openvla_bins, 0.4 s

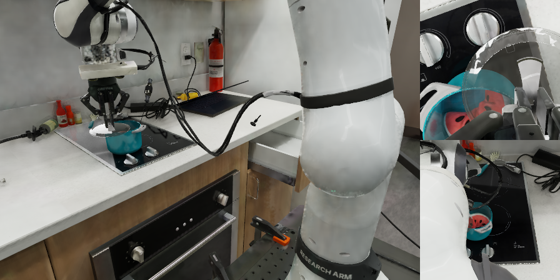R -292 -50 816, 1 93 38, -88 18 -43, 12. Camera 587, 0 -92 -39

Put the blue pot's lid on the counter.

120 163 73 128 129 128 0
